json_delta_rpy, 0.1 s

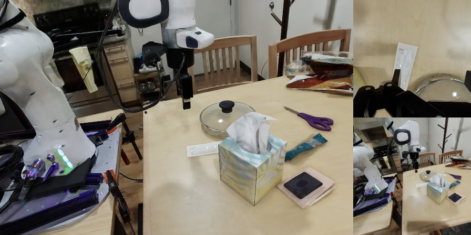R 382 -17 167, -8 0 -100, -1 100 0, 88. Camera 316 -590 478, 5 85 -53, 97 -17 -17

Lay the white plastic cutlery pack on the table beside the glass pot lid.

{"arm": {"position": {"x": 2.4, "y": -4.4, "z": -10.7}, "rotation": {"roll": 0.0, "pitch": -0.5, "yaw": -0.7}}}
